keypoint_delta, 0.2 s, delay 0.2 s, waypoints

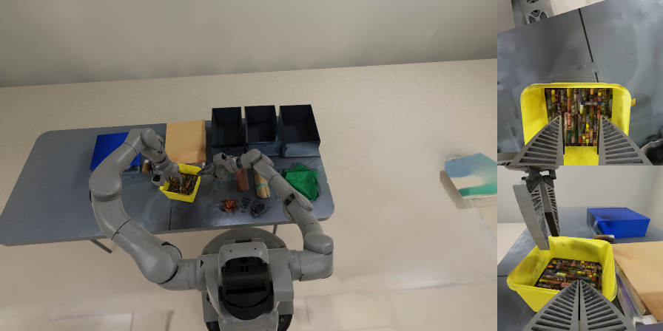R -271 1201 759, -89 45 2, 2 -1 100, 0. L -386 1175 699, 3 99 11, -98 1 19, 50. Camera 1325, -1 83 56, 100 1 0

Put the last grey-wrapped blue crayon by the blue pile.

R500500499499500500499500500 L479521507497498505505499503
